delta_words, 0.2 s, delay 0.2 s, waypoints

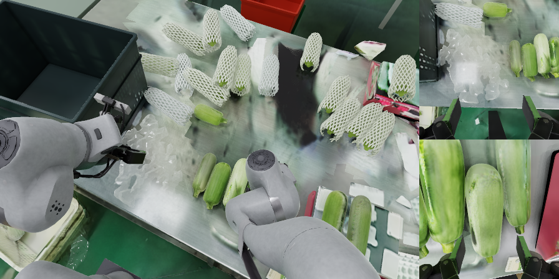R 205 930 235, 23 97 -9, 91 -25 -34, 76. L -213 625 310, 22 88 42, 92 -4 -39, 88. Camera 1032, 0 88 48, 100 0 0

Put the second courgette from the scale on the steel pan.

R right 1 down 44 near 22 tipaway 2 ccw 1 tipleft 7 open 1 L right 0
